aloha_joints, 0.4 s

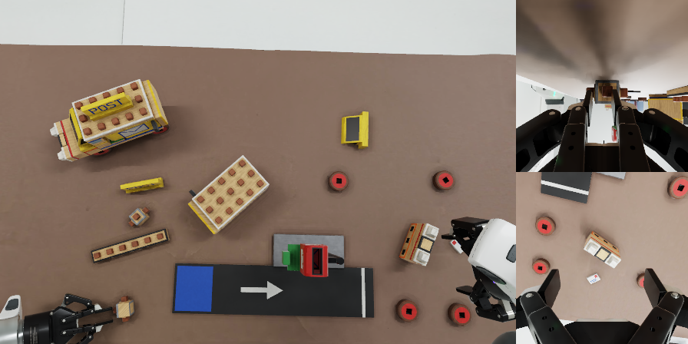R joints -18 -34 21 -133 12 101 -103, 385 -343 291, 1 0 -100, 98 20 1, 87. L joints 14 -14 20 -173 -51 112 -22, 233 352 29, 11 -86 -50, 99 13 -1, 25. Camera 450 10 878, 15 -2 -99, 0 -100 2
[0.239, -0.239, 0.341, -3.012, -0.890, 1.953, -0.385, 0.28, -0.322, -0.598, 0.367, -2.317, 0.215, 1.767, -1.794, 0.99]

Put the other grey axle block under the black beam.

[0.248, -0.217, 0.337, -2.995, -0.900, 1.946, -0.365, 0.28, -0.322, -0.598, 0.367, -2.317, 0.215, 1.767, -1.794, 1.00]
